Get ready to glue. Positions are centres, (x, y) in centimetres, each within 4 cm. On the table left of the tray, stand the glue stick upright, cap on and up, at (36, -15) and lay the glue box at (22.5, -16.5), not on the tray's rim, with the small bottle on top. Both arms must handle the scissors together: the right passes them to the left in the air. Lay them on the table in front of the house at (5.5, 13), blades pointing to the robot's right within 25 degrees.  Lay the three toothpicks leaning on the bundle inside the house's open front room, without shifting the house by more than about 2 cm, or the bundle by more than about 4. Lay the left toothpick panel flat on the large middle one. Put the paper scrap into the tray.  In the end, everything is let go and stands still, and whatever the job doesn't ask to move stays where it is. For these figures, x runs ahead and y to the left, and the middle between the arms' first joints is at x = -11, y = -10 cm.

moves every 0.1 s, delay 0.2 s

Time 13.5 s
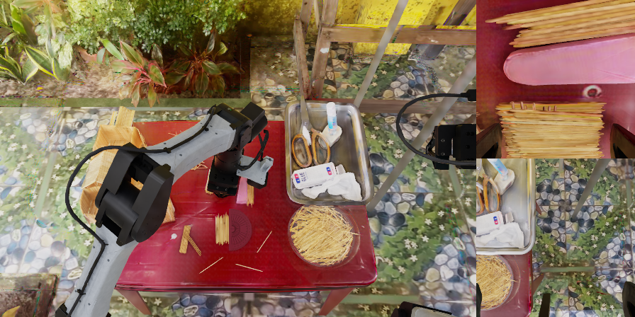C560 R593633328502588548600499497098 L491707349491600501483500401076

L502473497510469491495
L499486490508456492495
L496502483505449493494
L495510479504446493494
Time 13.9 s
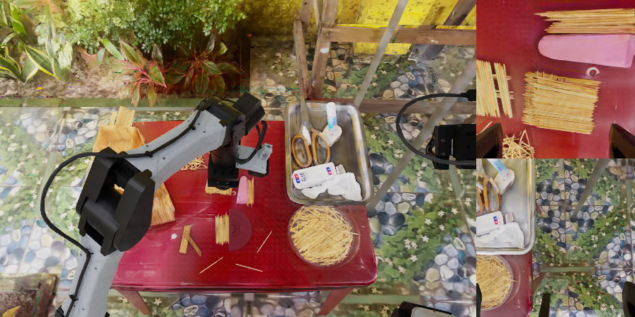C560 R593633328502588548600499497098 L491696349498599510500510400074

L493511477504446494494
L494506479505446493494
L494504481506446493494
L493504480506446494494
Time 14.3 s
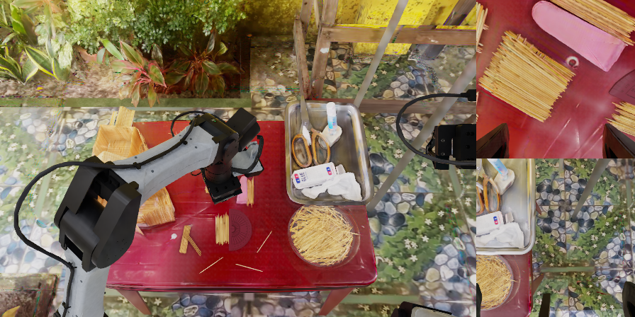C560 R593633328502588548600499497098 L487698339496599510552511415064

L492506479506446494494
L491507478506446495494
L490507478505446495494
L490506479506446495494
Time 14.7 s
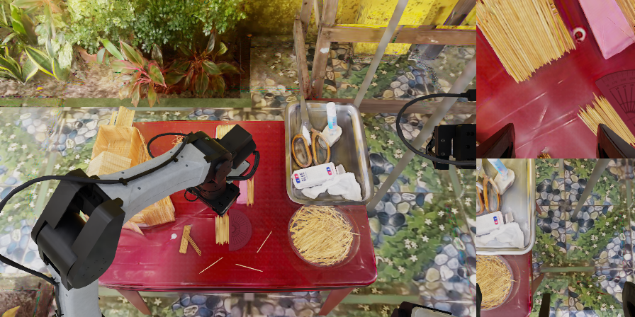C560 R593633328502588548600499497098 L485698331496599512583510445057

L490507478506446495494
L489507477506446496494
L489507477505447496494
L488507478505447496494
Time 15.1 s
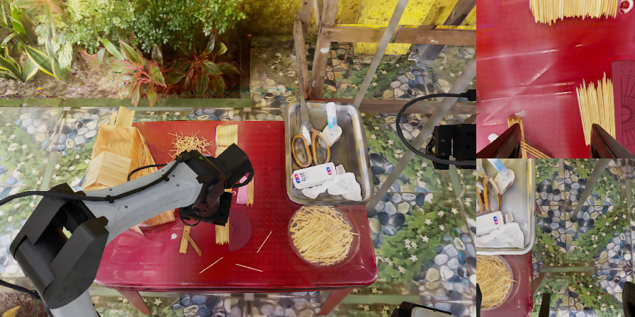C560 R593633328502588548600499497098 L482698322494599513599507490048

L488508478505451497494
L488508478504454498494
L490507482504463499494
L490507485503471500494
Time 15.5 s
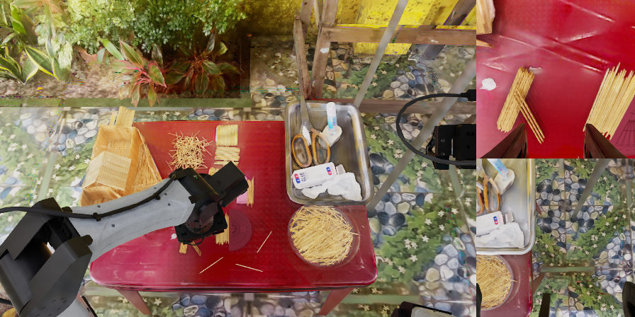C560 R593633328502588548600499497098 L479699314492599513593503536040

L492506490502482502494
L492506494502490503494
L494506497501494503494
L493506498501496503494
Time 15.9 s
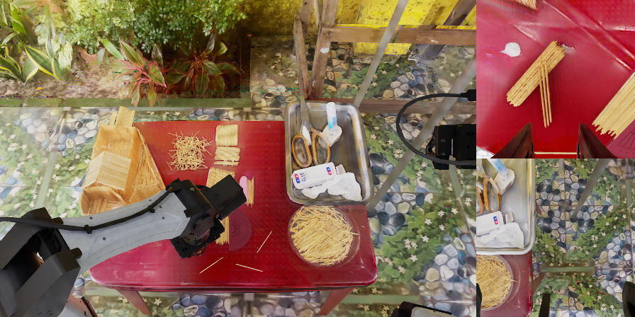C560 R593633328502588548600499497098 L478699309492599512581499559030

L494506500501497503494
L494506500501498503500
L495506500501499504500
L495506500500499504500
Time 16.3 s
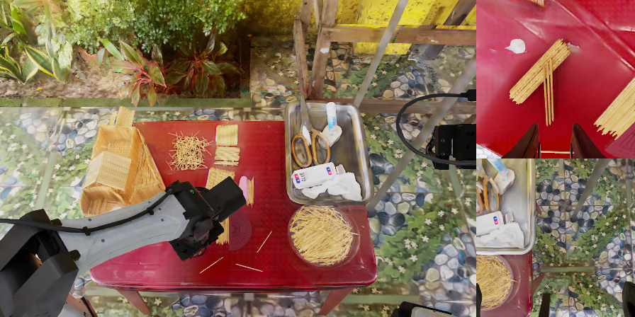C560 R593633328502588548600499497098 L477699309492599512580499560023

L496505500500499503500
L496505500
L497505499
L498504499
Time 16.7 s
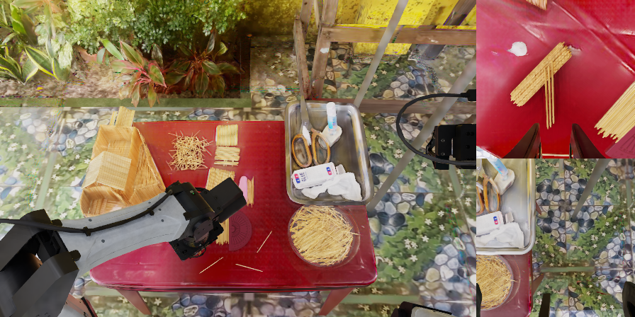C560 R593633328502588548600499497098 L477700309490599513579500561023

L499503500
hold
hold
hold
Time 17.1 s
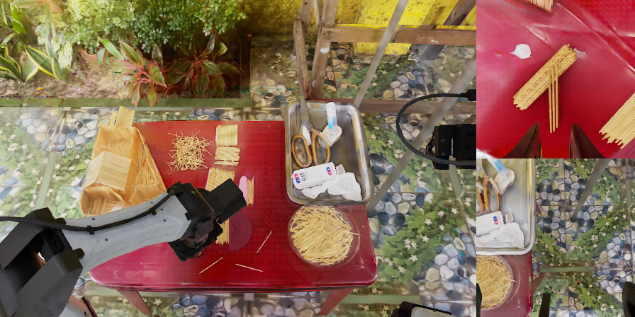C560 R593633328502588548600499497098 L476701309489599513579501561023

hold
L502504502501500499500
L505508503502499498500
L504514502
L503516502
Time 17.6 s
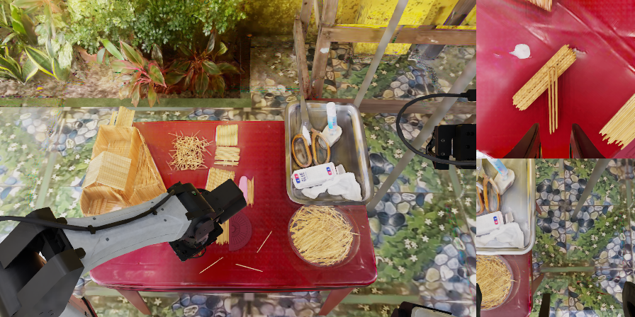C560 R593633328502588548600499497098 L476702309489599513579501561023

L502515501
L502513501
L501510500500499500500
L499509499
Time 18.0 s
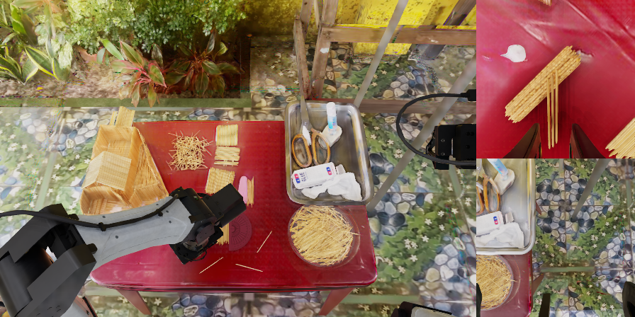C560 R593633328502588548600499497098 L476706309489599513578501562023

L500506499
L500503499
hold
hold
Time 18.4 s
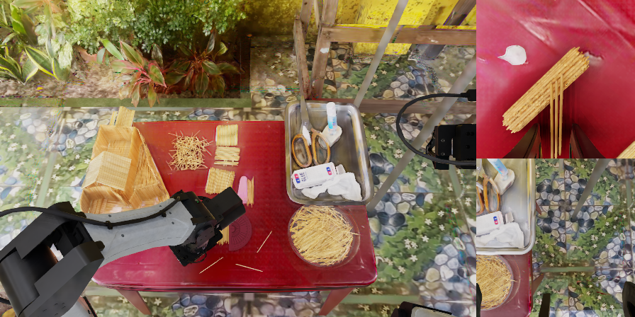C560 R593633328502588548600499497098 L476709309488599513578501562023

L500500499500500500495
L500500499500500500495
L500500499500500500495
L500500499500500500495
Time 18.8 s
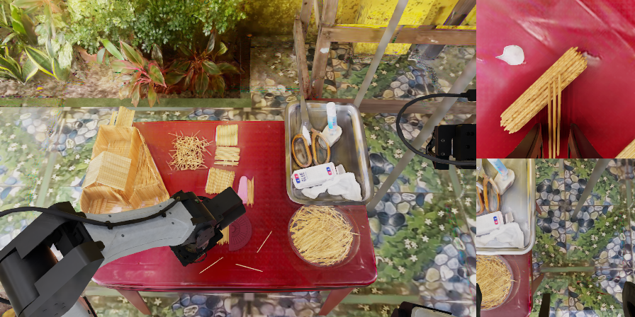C560 R593633328502588548600499497098 L476709309489599513578501563019

L499500499500500500495
L499500499499500501495
L499500499499500501495
L499500499499500501495
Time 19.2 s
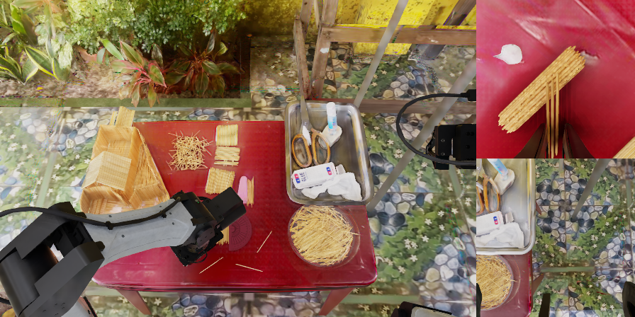C560 R593633328502588548600499497098 L476709309489598513578500563013

L499500499499500501495
L499500499499500500495
L499500499499500500495
L499500499499500500495
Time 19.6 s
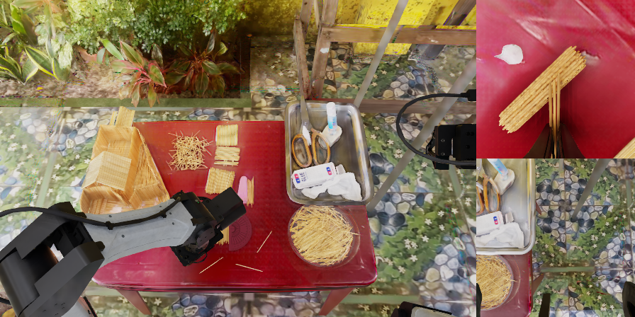C560 R593633328502588548600499497098 L476709309489598513578501563006

L499500499499500500495
L500500499499500500508
hold
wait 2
L499494499499501501500
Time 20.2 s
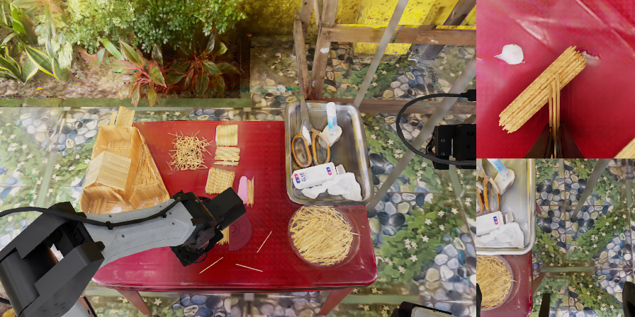C560 R593633328502588548600499497098 L476709309489598513578501563006

L498487499
L493468497498502502500
L491450497498503502500
L489430501498502499500
L485419505499501497500
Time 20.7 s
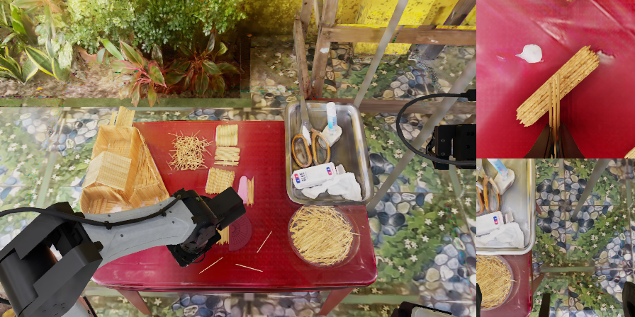C560 R593633328502588548600499497098 L474704307484598510579507561006

L472433516503489487500
L461452524507478479500
L444472528508471475500
L439482531509470474500
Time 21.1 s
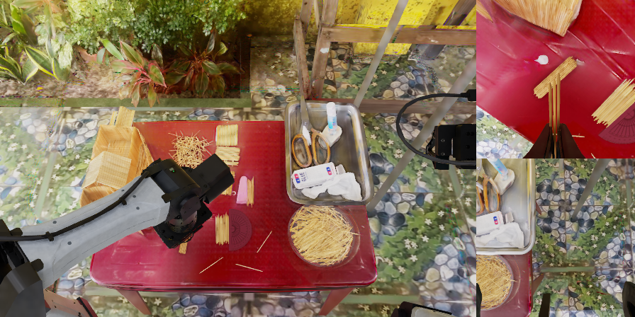C560 R593633328502588548600499497098 L469684312492599511574499567006

L438487535511470475500
L439487538513470476500
L448490538515474480500
L455493537516478485500
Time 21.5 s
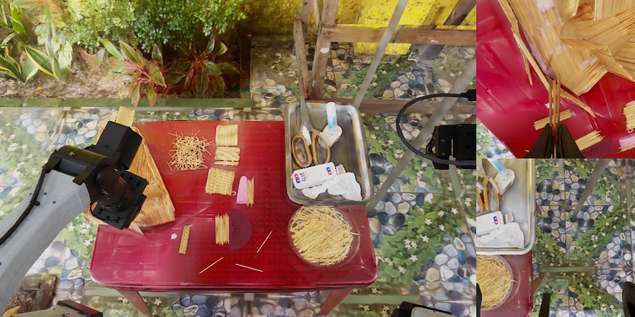C560 R593633328502588548600499497098 L444679321507599516538483591006

L472505533515488492500
L483516531514496497500
L493525526510500500500
L496527524509501500500
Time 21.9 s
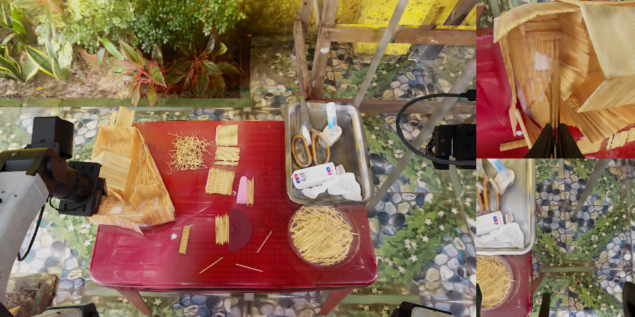C560 R593633328502588548600499497098 L428681328514596525509473596006

L497522522509501500500
L498519519509501500500
L498515517509501500500
L499515515508501500500
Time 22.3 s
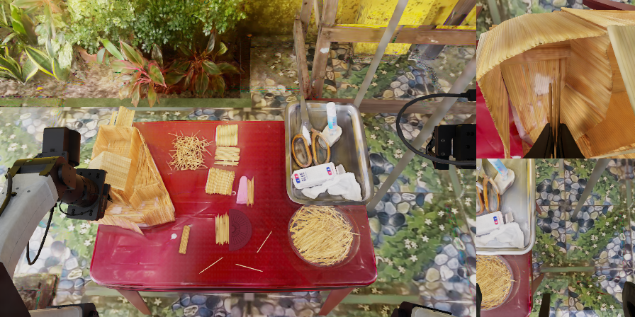C560 R593633328502588548600499497098 L428692330514596523509475596006

L499512512507501500500
L499511508505500500500
L499504508506500500500
L499500510506500500500
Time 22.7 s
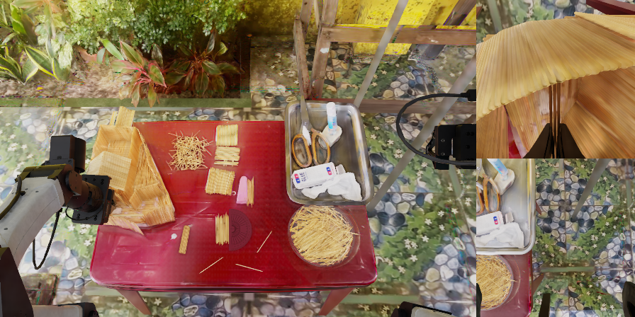C560 R593633328502588548600499497098 L428698329514596522509476597006

L499496512507500500500
L499496511507500500500
L499496511506500500514
L499496510506500500506
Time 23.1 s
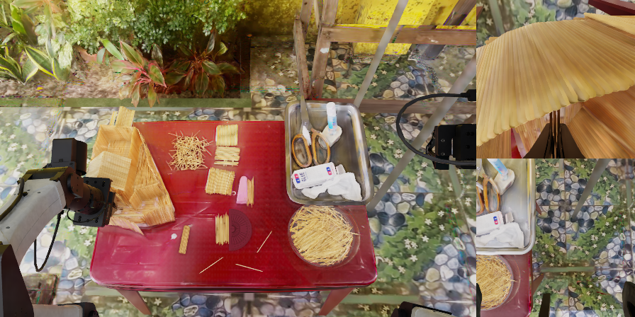C560 R593633328502588548600499497098 L428699329515596522509476597006

L499496509505500500500
L499497505503500500500
L499498503
L499498502
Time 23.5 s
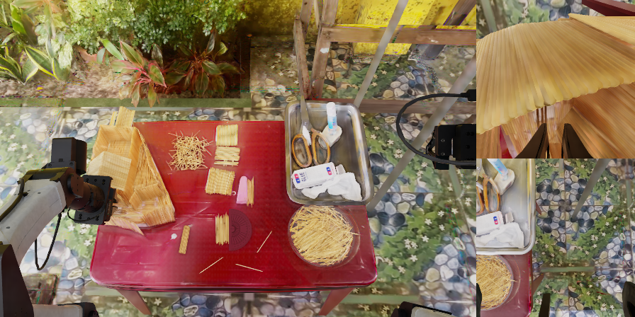C560 R593633328502588548600499497098 L428699331515595526509473596012

L500498501
L500498501
hold
hold
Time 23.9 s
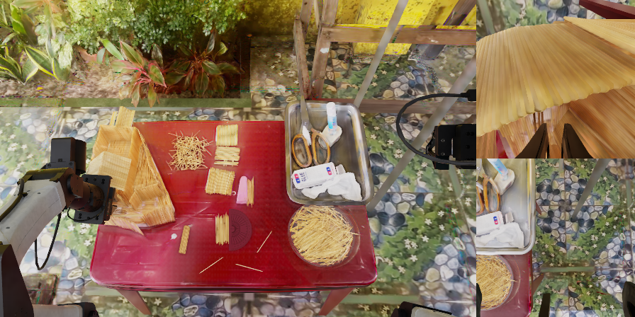C560 R593633328502588548600499497098 L428699331515595527509472595012

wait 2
R498502503500495498500 L500494499
R496504507501490496500 L500489498
R489513512500481493495 L500478494498501500500
R482520516499474491495 L500469491496501499500
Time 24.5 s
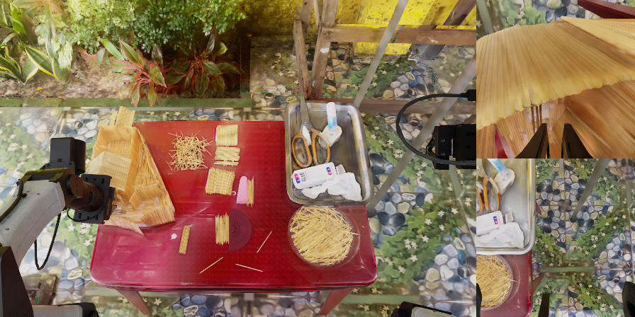C560 R593633328502588548600499498098 L428698331515595528509471595012

R474530520497465489492 L500462489496501499500
R470536523496460488495 L500461485494501499500
R468541524495458487492 L498464482493503501500
R467543523494457488494 L495466482492505502500
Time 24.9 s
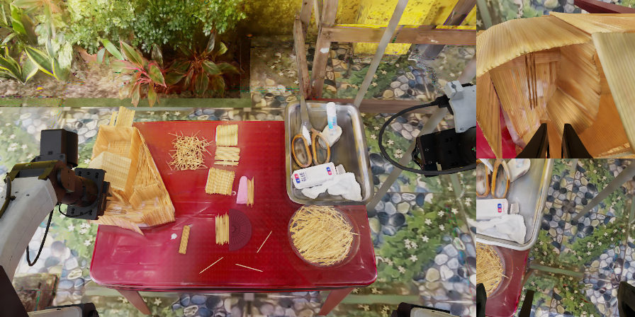C560 R587642332496590544595490529089 L428687330515595528510470595012

R466543522494456488491 L489470482487513508500
R467543521494456488494 L484473482482520513500
R467544520494456488491 L480476486479524516500
R468545518493457488494 L477480488477524517500
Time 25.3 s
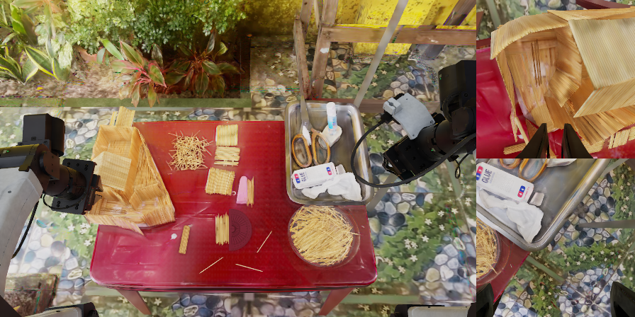C560 R577654338491594533577485563080 L426676328513596523517475595012

R469545517493457488491 L480483491480520514500
R470546516492457488494 L484485494483516512500
R471545515491457488491 L490490496488510508500
R471543516492457488494 L494494499492506506500
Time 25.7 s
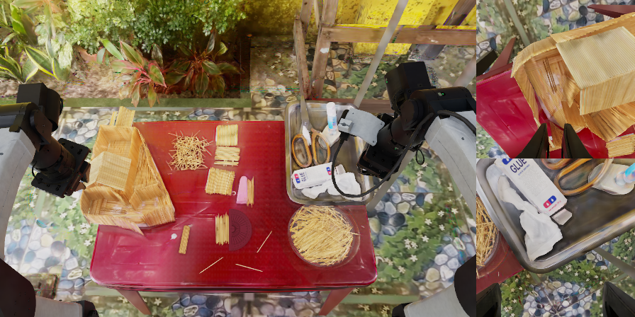C560 R565671345489598518537487592068 L420668330502600507540493591012

R472537517493460489492 L496498498494503504500
R474533516494463490495 L498499497495502503500
R479527513494471492494 L498500497496501502500
R482524509494476493500 L498500498496501502500
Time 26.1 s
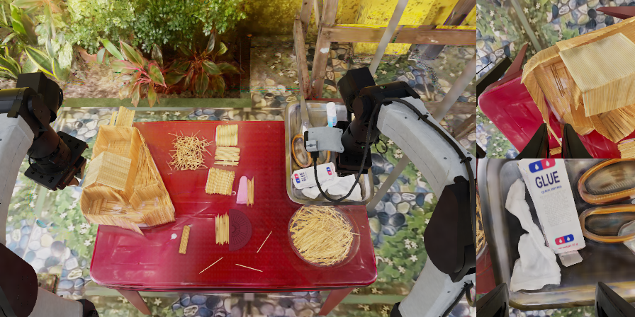C560 R557684350494600507501493600059 L418667331499600504543497590012

R488516505495485495500 L498500498496501502500
R492511502496491496500 L498500499497501502500
R497505498496495497500 L499501499497501502500
R499502497497497498500 L499501498
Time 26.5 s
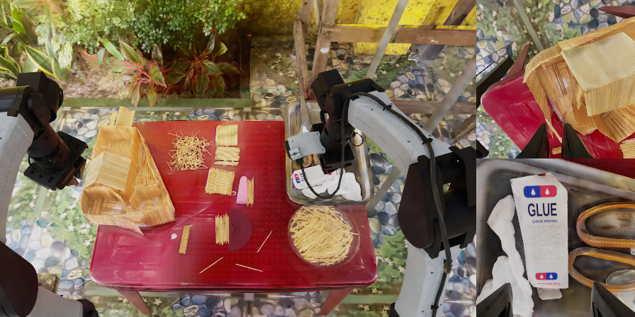C560 R550692355498600502479497598055 L418666330498600502544499590012

R500502495496497498500
R500502494496498498500
R500502494496498498500
R500502494496498498500
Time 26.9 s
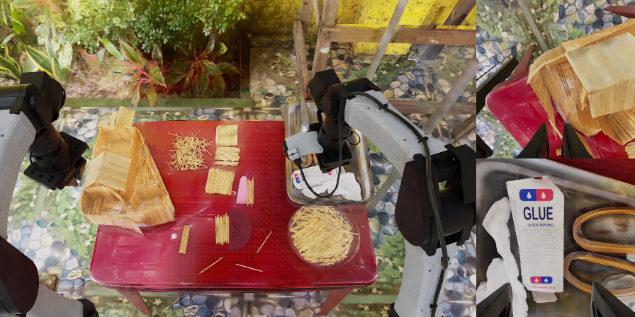C560 R550692355499600503477497597055 L418667330497600500545501589012

R501502495496498499500
R501502495497499499500
R501501497
hold
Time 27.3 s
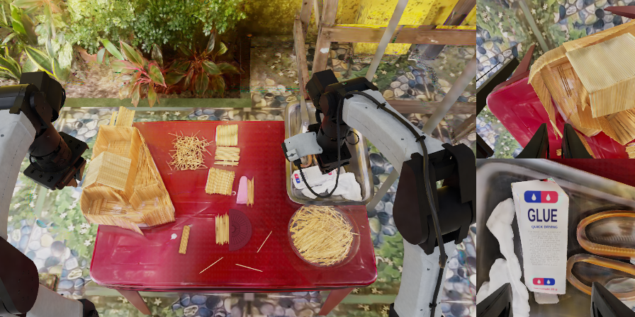C560 R550692354500600500476500597055 L418667330497600500545501589012

hold
hold
hold
hold
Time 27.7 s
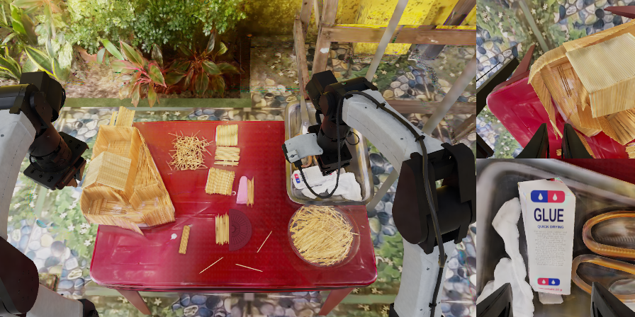C560 R550692354500600499476501597055 L418667330497600500545501589012

R498506504502501501500
R497511507504501502500
R497519506504502501500
R498526501502502501500
R499527498
R499525498500501500500
R500521497500502500500
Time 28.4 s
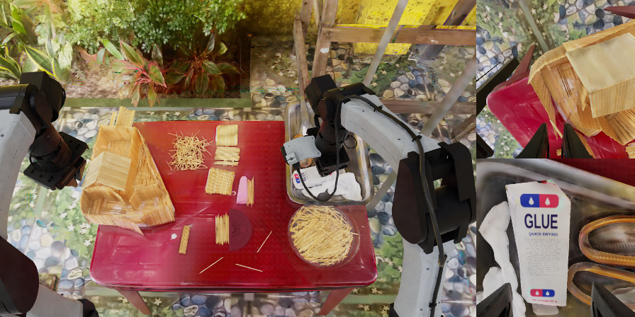C560 R550697354499600501476499597055 L418667330497600500545501589012

R500518496499502499500
R501513495
R501509497
R501507497
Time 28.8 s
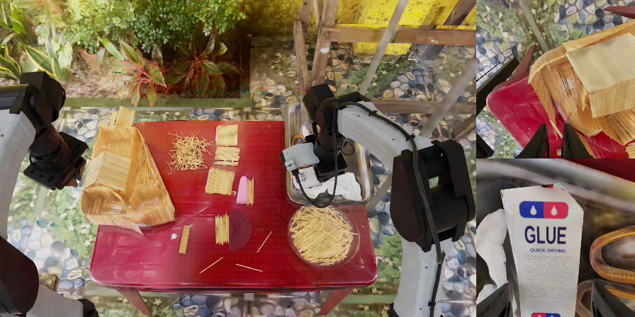C560 R550702353500600500475500597055 L418667330497600500545501589012

R501506497
R501506496499502500495
R501506496499502500495
R501505497499501500494
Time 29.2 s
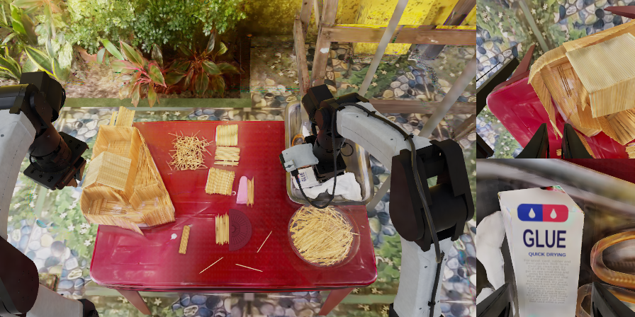C560 R550703354500600500476500597054 L418667330497600500545501589012

R500502499500501500494
R500501500500501500494
R500501500500500500494
R500500500500500500494
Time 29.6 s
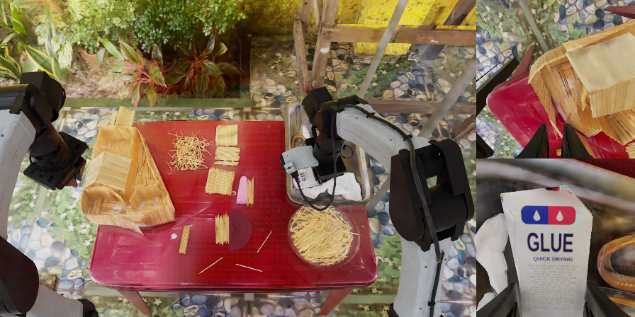C560 R550704353500600499477501597045 L418667330497600500545501589012

R500500499500500500494
R500500499500500500494
R500500499500500500494
R500500499500500500494
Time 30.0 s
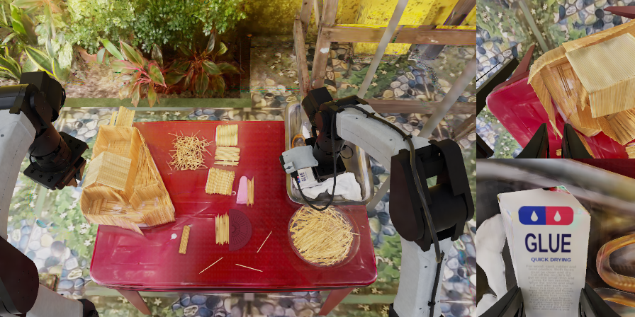C560 R550704353500600500477500597038 L418667330497600500545501589012

R500500499500500500494
R500500499500500500495
R500500499500500500495
R500500499500500500507
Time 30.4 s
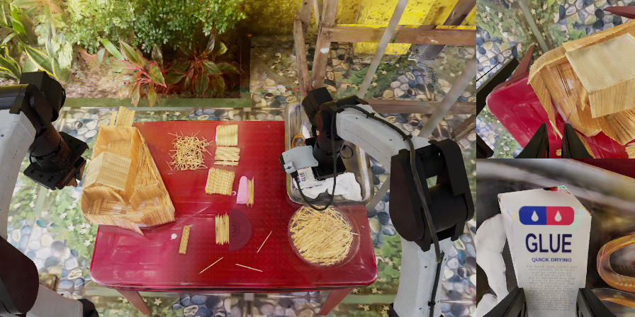C560 R550704353500600500477500597036 L418667330497600500545501589012

hold
hold
hold
R500493499
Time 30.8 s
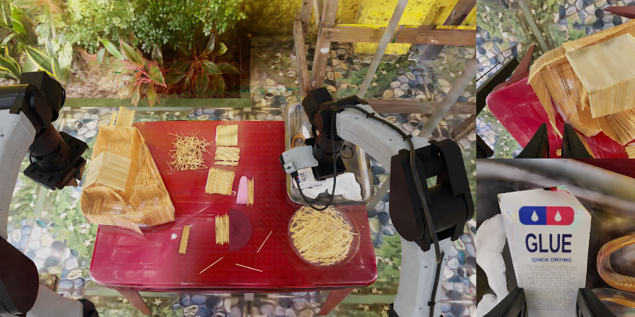C560 R550704353500600500477500597036 L418667330497600500545501589012

R501486498499499500500
R501469496498501499500
R502452493497504499500
R496445496499514500500
R492445496501523500500
R486457494502537500500
R482467495503547501500
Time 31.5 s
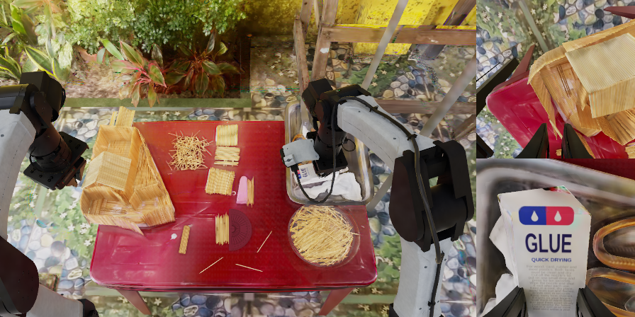C560 R549695352501600496487504599036 L418667330497600500545501589012

R480475494504552501500
R478479495505554501500
R475480496505554501500
R474480496505554501500
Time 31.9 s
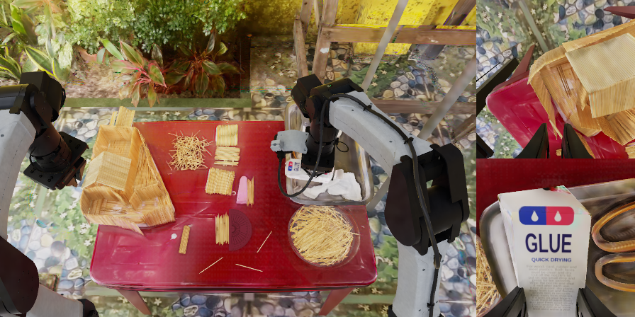C560 R543692349502600495530504595036 L418667330497600500545501589012

R475480497505554501500
R475482497505555501500
R475485497505554501500
R474487497504554501500
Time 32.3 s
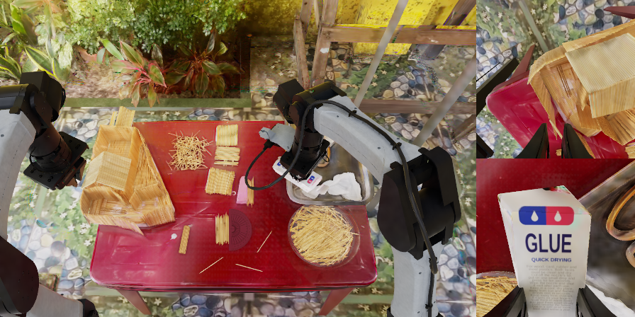C560 R535690345502600496572501570036 L418667330497600500545501589012

R474488498504553502500
R474490499504552502500
R476495502504545503500
R476498505504538503500
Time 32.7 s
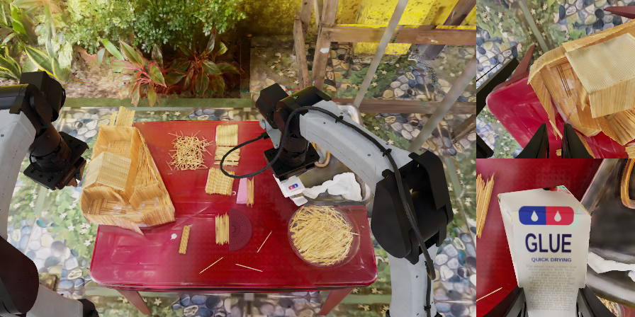C560 R528689343502600498594499534036 L418667330497600500545501589012

R477507510505525505500
R476514513507514506500
R482524512506505505500
R489533509504501503500
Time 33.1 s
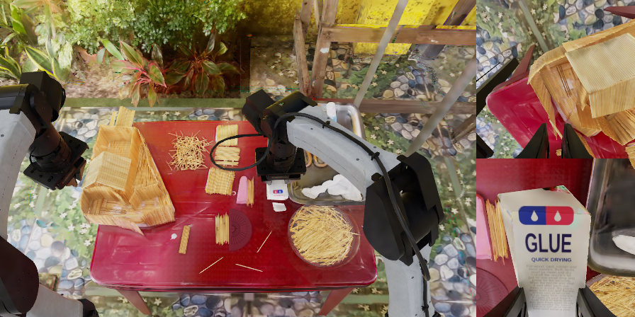C560 R521691342500600500600500500036 L418667330497600500545501589012

R495532507502500502500
R497526506502500501500
R498517506501500501500
R498512505
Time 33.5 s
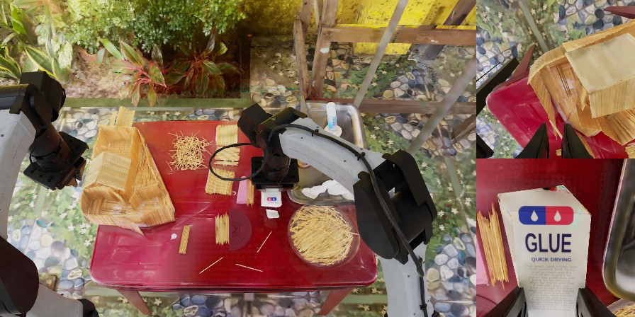C560 R520701340501600499600499499036 L418667330497600500545501589012

R498507505
R499503505
R497499506
R497499506
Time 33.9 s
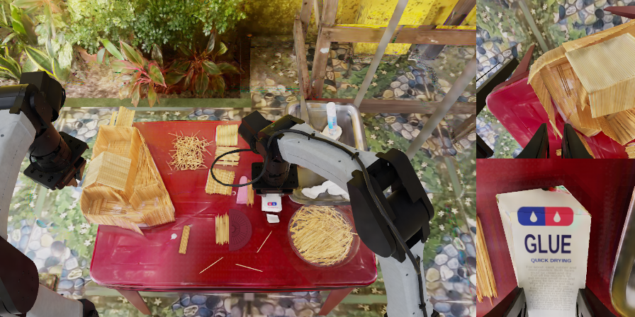C560 R520705340501600498600499499036 L418667330497600500545501589012

R497499506501500501517
R497499506501500501517
R498499506501500501510
R498498506
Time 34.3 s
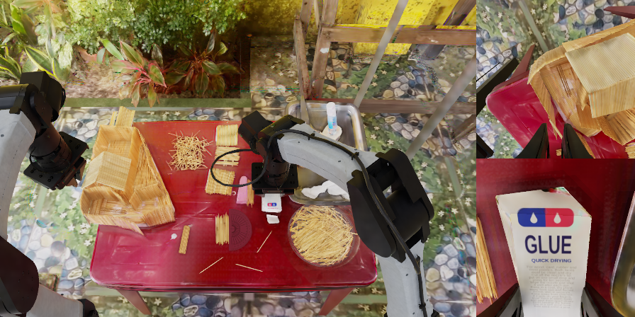C560 R520706340501600498600499499051 L418667330497600500545501589012

R497496505
R497497504
R498498502
hold
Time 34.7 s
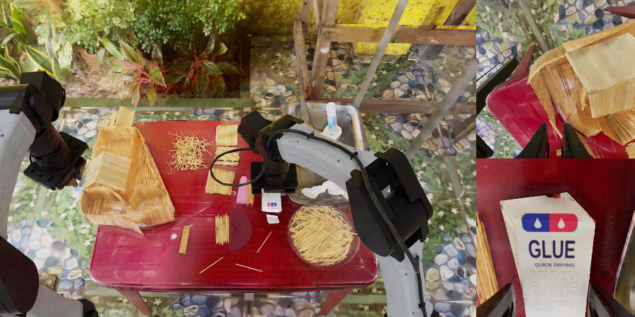C560 R519705341500600499600500499051 L418667330497600500545501589012

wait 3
R500494501502500501500
R499488502503500502500
R496471506508498505500
R494455509512496508500
R500439518518487510500
R507431525522478510500
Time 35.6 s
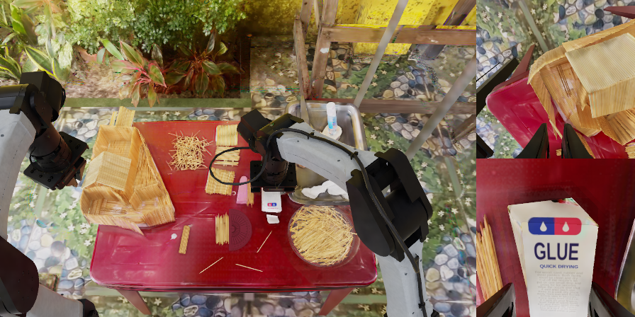C560 R519704342499600501600501500051 L418667330497600500545501589012

R527440536524467506500
R546454544524460501500
R554468548524456499500
R552472548524454500500
